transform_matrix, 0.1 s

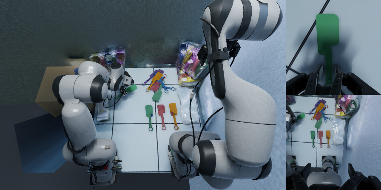R 271 -321 614, 0 0 -100, 0 -100 0, 90. L 496 135 14, -1 -1 -100, -87 -50 1, 36. Camera -171 4 1183, 48 -2 -88, -7 -100 -1
right matrix: 1.000 0.003 -0.003 0.271 0.003 -1.000 0.004 -0.321 -0.003 -0.004 -1.000 0.614; gripper: 0.090
left matrix: 0.495 -0.869 -0.006 0.496 -0.869 -0.495 -0.005 0.135 0.001 0.008 -1.000 0.014; gripper: 0.036

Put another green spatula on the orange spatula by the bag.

right matrix: 1.000 0.002 -0.003 0.271 0.002 -1.000 0.003 -0.320 -0.003 -0.003 -1.000 0.614
left matrix: 0.499 -0.866 0.000 0.494 -0.866 -0.499 -0.001 0.135 0.001 0.000 -1.000 0.013; gripper: 0.035
